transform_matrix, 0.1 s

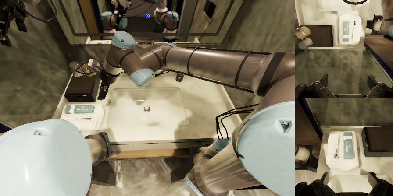R 302 204 256, 1 48 -88, 100 -1 0, 87. L 319 418 523, 0 37 -93, -100 0 0, 88. Camera -113 4 751, 60 -5 -80, -5 -100 2
right matrix: 0.003 1.000 0.006 0.302 0.879 -0.005 0.478 0.204 0.478 0.004 -0.879 0.256; gripper: 0.087
left matrix: 0.004 -1.000 0.003 0.319 -0.929 -0.003 0.371 0.418 -0.371 -0.004 -0.929 0.523; gripper: 0.088

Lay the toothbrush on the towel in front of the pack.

done
